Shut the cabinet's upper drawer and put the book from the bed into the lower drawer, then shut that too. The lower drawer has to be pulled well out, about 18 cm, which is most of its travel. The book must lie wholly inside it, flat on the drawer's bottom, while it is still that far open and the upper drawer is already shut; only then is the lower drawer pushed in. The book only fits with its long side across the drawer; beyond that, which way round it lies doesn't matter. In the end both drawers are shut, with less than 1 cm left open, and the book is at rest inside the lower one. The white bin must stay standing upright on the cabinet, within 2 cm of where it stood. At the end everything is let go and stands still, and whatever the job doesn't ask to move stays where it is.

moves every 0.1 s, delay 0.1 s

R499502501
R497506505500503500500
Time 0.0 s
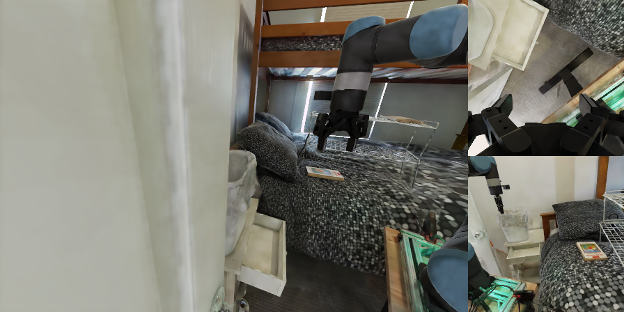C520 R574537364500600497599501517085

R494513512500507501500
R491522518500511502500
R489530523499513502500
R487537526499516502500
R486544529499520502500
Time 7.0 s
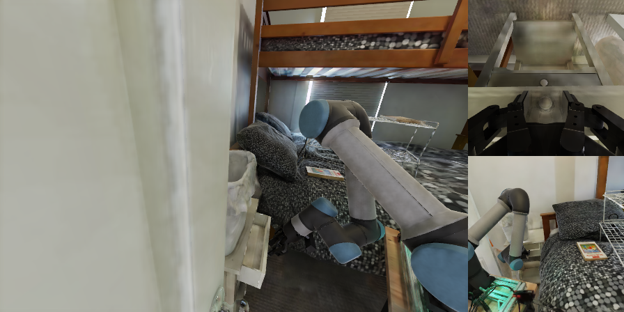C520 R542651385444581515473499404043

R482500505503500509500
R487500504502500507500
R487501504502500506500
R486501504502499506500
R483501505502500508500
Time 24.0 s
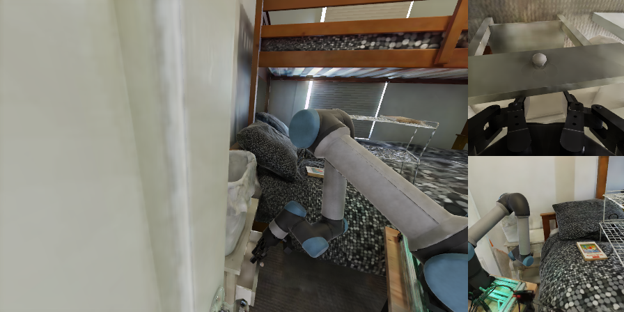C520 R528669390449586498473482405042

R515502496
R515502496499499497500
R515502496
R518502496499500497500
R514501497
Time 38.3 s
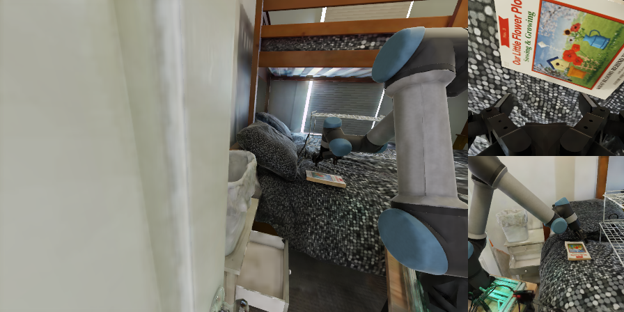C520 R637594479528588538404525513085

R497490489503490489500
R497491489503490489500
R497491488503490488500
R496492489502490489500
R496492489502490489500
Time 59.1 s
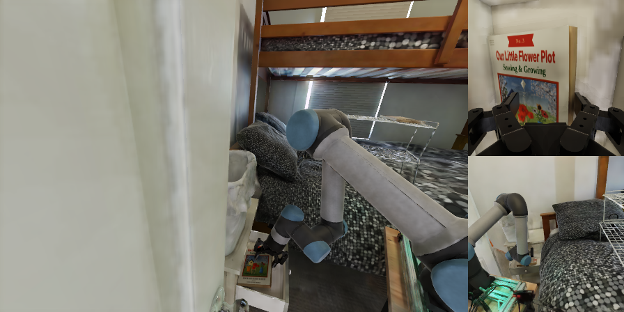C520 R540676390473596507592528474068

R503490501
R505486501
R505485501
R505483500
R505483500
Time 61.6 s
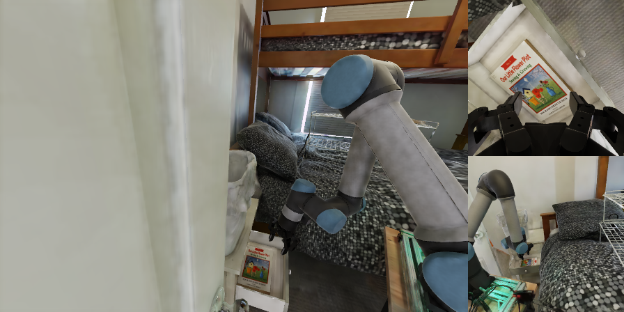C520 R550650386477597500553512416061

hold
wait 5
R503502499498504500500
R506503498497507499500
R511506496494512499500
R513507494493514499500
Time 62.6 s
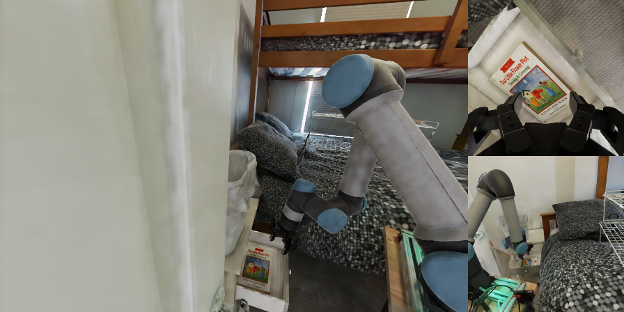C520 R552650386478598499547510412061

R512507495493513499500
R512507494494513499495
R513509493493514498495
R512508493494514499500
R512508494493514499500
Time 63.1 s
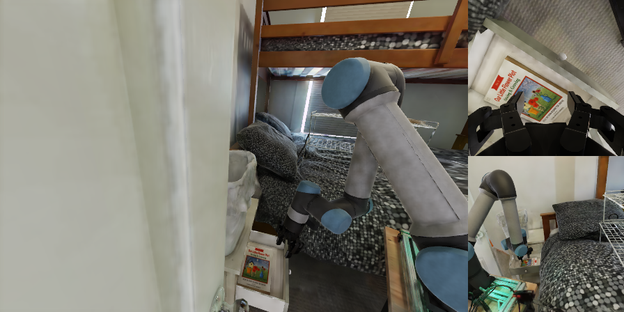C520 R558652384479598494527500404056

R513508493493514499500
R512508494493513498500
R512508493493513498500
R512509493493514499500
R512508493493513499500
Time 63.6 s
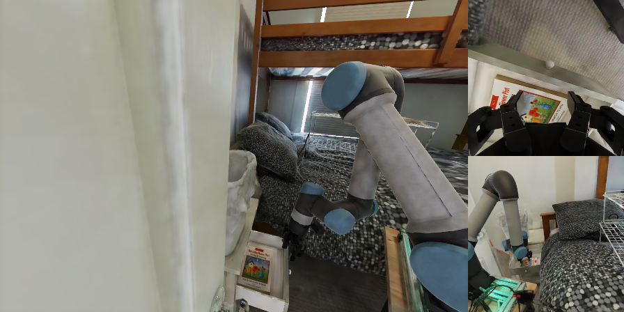C520 R563655382479597489506490401056

R512508493493513499500
R513508493493514499500
R511508494494513499500
R510510495494511499495
R509512495494511499495
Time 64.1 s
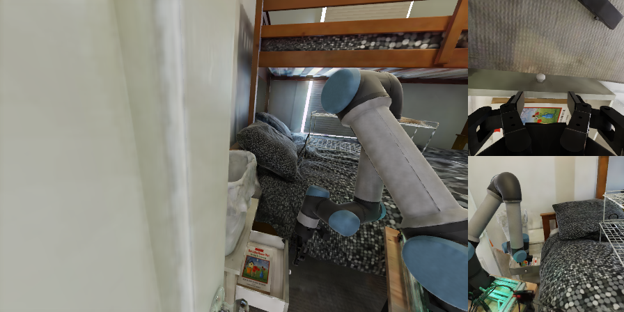C520 R567658380478596485487482403056

R508511495495509499495
R505511496496507500500
R505513497496506500500
R504513497497505500500
R502513498498503500495
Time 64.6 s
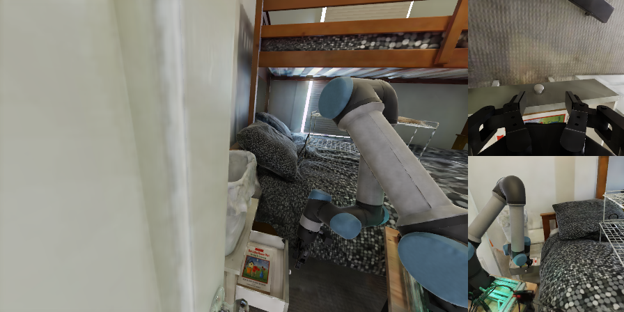C520 R571663378477595482475476406051

R500515499499501500495
R500516499498501500495
R499516500
R498516500
R498514500
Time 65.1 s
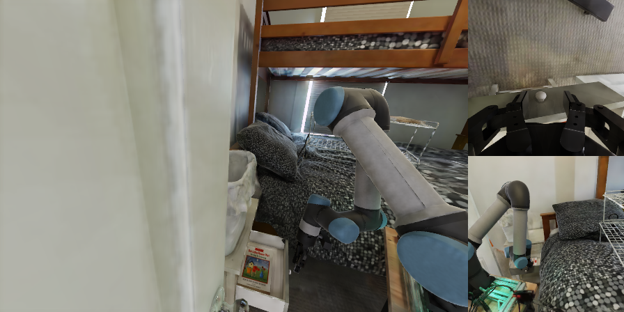C520 R570668379477595481474475407046

R495511500
R493508501
R490507501499501501500
R489504501
R486503502500501502500
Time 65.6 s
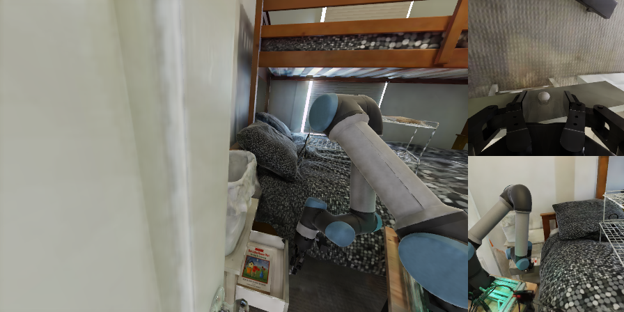C520 R568671379476595481473474407046

R484502503501500503500
R488502502
R488502502501500503500
R486502502501501503500
R482502504502501505500
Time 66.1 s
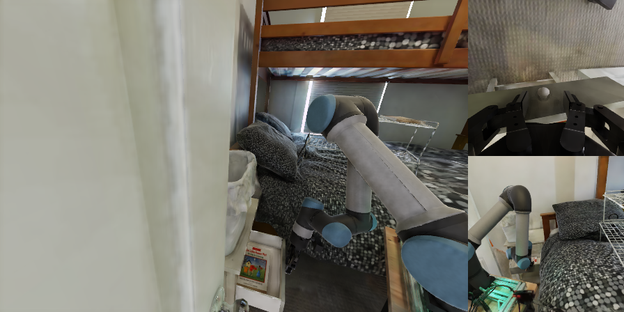C520 R562672381472594483473475407046

R482502504502501505500
R482503503502501505500
R482503503502501504500
R482503503502501505500
R483502504502500505500
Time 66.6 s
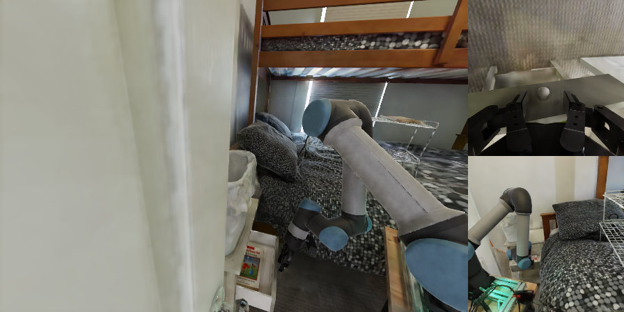C520 R554672383466593487473477407046

R483502504502501505500
R483502504502501504500
R482502503502501504500
R482502503502500505500
R482502503502501505500
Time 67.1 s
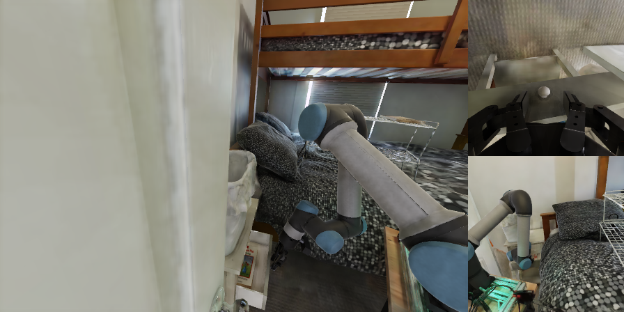C520 R547672385459591490473478406046

R483503503502501505500
R482503503502501504500
R483503503502500505500
R482502503502501505500
R483502503502501505500
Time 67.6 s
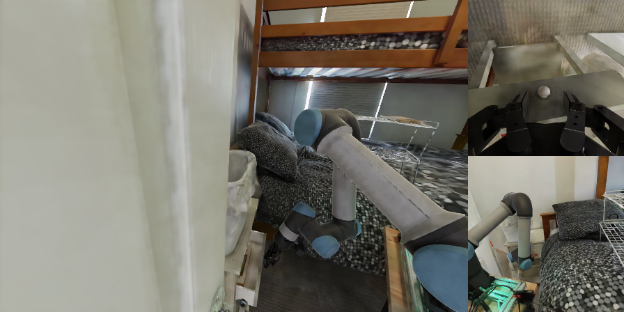C520 R540672387453588494474480406046

R482502503502501504500
R483502503502501504500
R482502503502501505500
R482503503502501505500
R482503503502500505500
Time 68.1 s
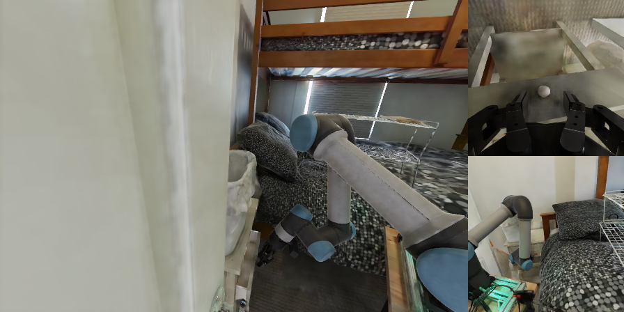C520 R532672389447585499473481406046

R483503503502500504500
R483502503502500504500
R483502503502501504500
R485502503501501504500
R489502501
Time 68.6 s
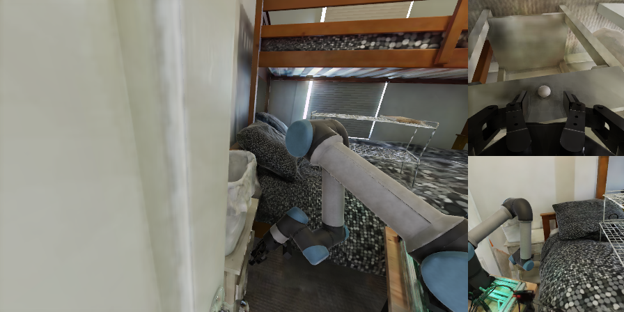C520 R525673391442581502473483405046

R492502500
R493502500
R493502500
R495502500
R498502499
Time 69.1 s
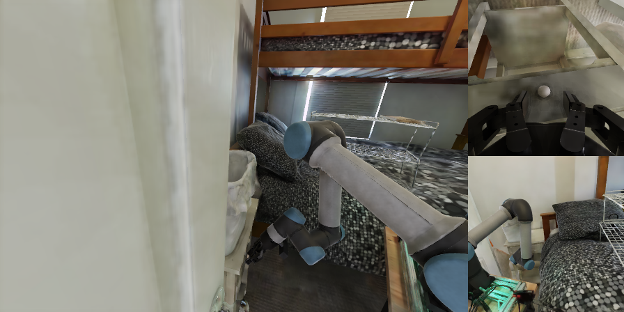C520 R522673392441581502473482405046

R503501498
R507500497
R512499496
R514498496
R514498496
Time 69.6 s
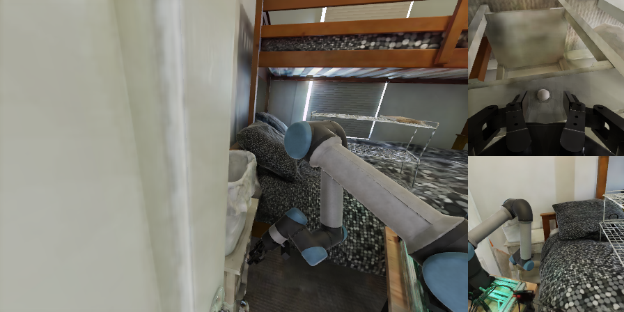C520 R526672391441581502473482405046

R513495496
R512492496501500500500
R511491497
R508489498502500499508
R506487499503499499508
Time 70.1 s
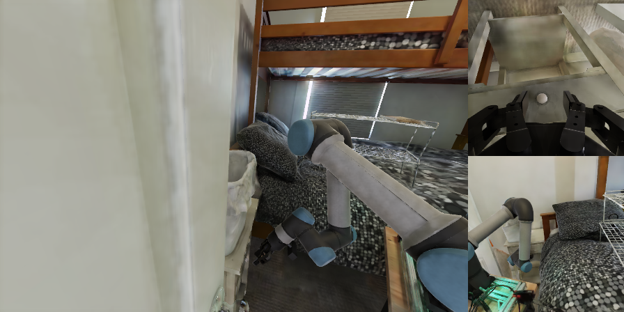C520 R531670389442581503472483405046

R506484499503499499508
R504489500
R503489500502500499511
R503488500502500499511
R504484499503500498510
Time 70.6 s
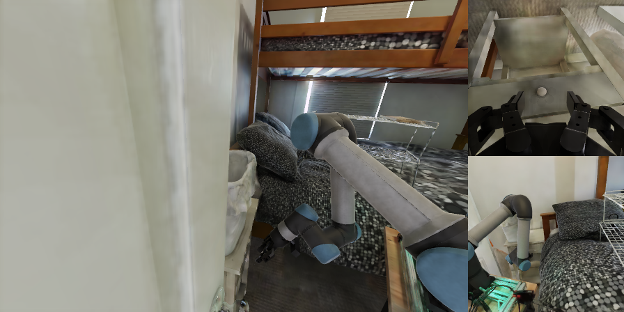C520 R533664389443582505473487405064

R503485499
R503486499503500499510
R503485499503500499510
R504484499503500498509
R503485499
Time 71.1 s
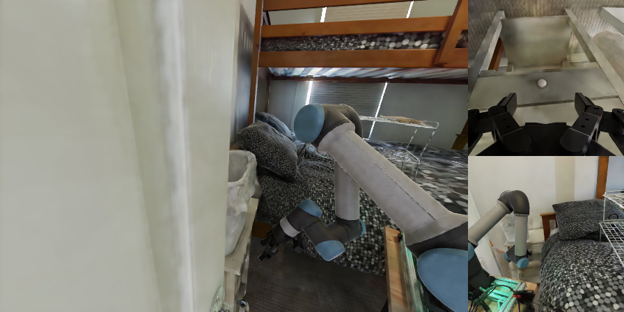C520 R535657388445583509472492404074

R503486499502499499510
R503486499503499499510
R504484499503500498510
R503486499503500499500
R501492499
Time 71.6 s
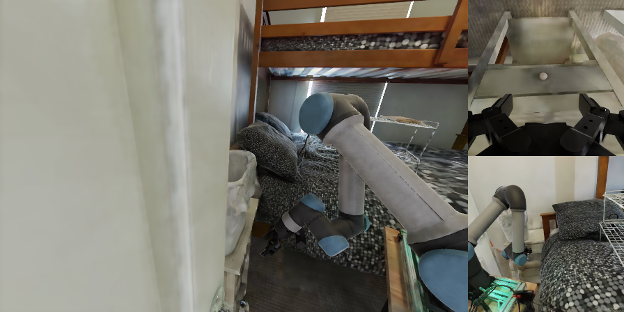C520 R536650388447584512472496404084

R500498499
hold
hold
hold
hold
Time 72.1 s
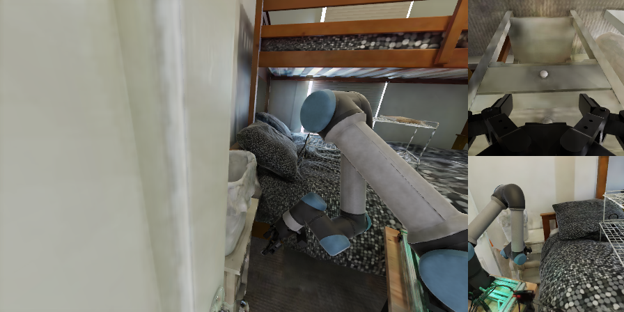C520 R536650388447584512473497404084

hold
hold
hold
hold
hold
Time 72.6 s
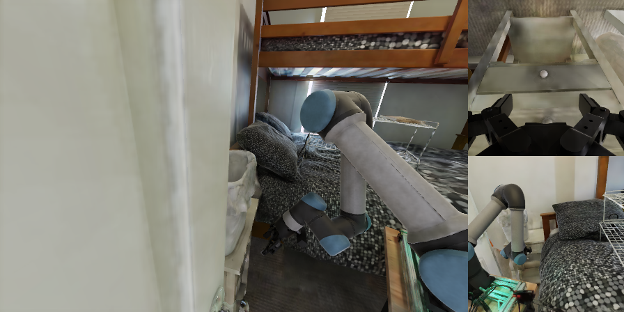C520 R536650388446584512473497404084

hold
hold
hold
hold
hold
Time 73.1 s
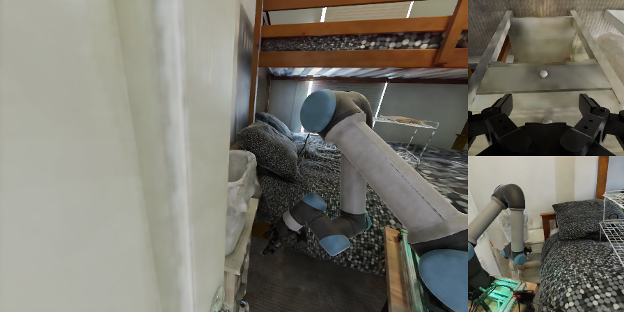C520 R536650388446584512473497404084

done
